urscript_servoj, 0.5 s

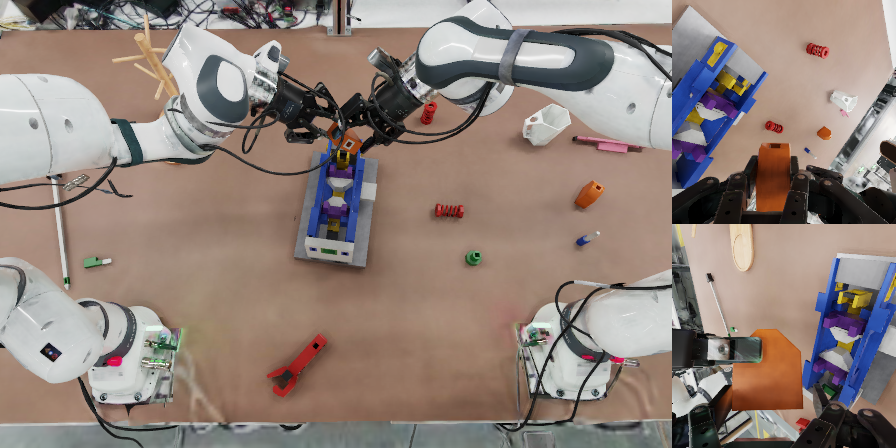R joints 15 4 29 -121 55 130 2, 360 -6 309, -25 67 -70, 2 -72 -69, 76. L joints -39 0 -7 -127 -66 146 -24, 396 23 309, 1 -72 -70, 51 -60 62, 32. Camera -86 22 1039, 34 0 -94, -1 -100 0
servoj([0.2551, 0.0644, 0.4976, -2.1032, 0.9614, 2.2666, 0.0272]) # right
rq_move(27) # right
servoj([-0.6745, -0.0028, -0.1243, -2.2201, -1.1583, 2.5536, -0.4224]) # left
rq_move(157) # left

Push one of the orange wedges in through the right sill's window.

servoj([0.2542, 0.0764, 0.4979, -2.0897, 0.9704, 2.2625, 0.0163]) # right
rq_move(191) # right
servoj([-0.6719, -0.0023, -0.1242, -2.2204, -1.1584, 2.5518, -0.4196]) # left
rq_move(254) # left
